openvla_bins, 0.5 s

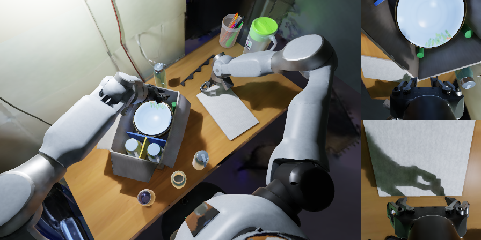R 164 -192 1117, -13 17 98, -85 49 -20, 92. L -64 -115 832, 43 -10 90, -72 -64 27, 32. Camera 963, 0 -39 -92

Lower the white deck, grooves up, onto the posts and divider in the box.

140 156 117 129 122 116 231 128 128 128 128 128 128 80
